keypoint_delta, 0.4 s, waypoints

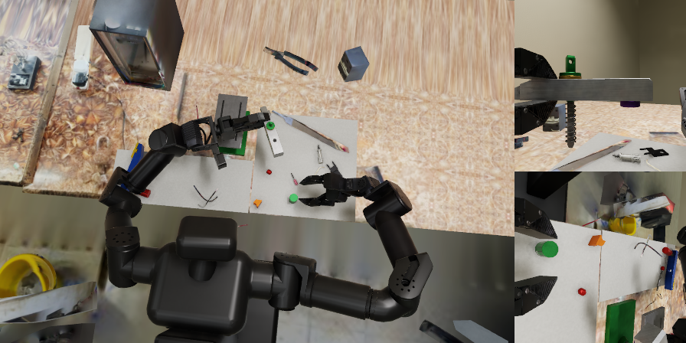R 162 1346 316, -72 68 10, 9 -5 99, 51. L 30 1240 541, 96 5 27, -6 100 1, 26. Camera 1445, 0 96 28, 100 0 0

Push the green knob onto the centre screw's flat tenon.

R508513501512505477503511487 L500500500502474499499525500
